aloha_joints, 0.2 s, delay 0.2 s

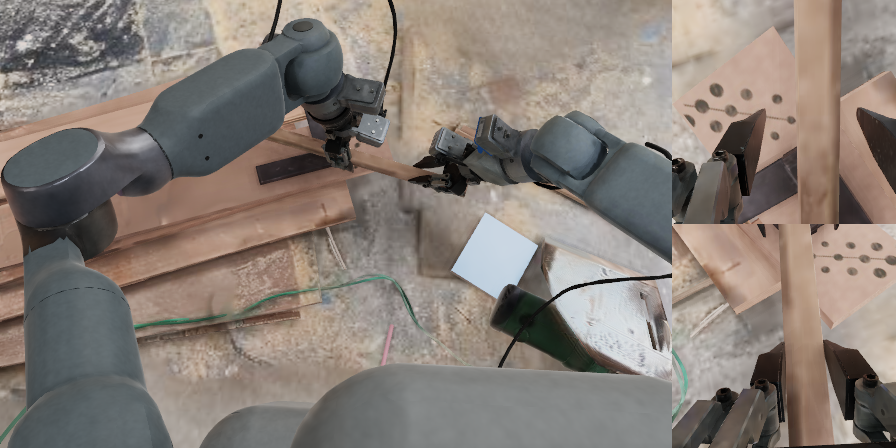R joints -13 48 -55 78 37 -17 -33, 469 -58 157, 13 61 -78, 97 -25 -4, 26. L joints 4 -65 54 -65 0 21 63, 499 46 155, -6 -25 -97, -97 26 0, 58. Camera 101 59 1191, 25 1 -97, 5 -100 0
[0.068, -1.139, 0.940, -1.135, -0.004, 0.363, 1.105, 0.57, -0.231, 0.829, -0.956, 1.367, 0.653, -0.291, -0.574, 0.26]

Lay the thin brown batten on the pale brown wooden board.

[0.073, -1.132, 0.940, -1.148, -0.002, 0.368, 1.103, 0.16, -0.231, 0.829, -0.955, 1.368, 0.653, -0.291, -0.574, 0.00]
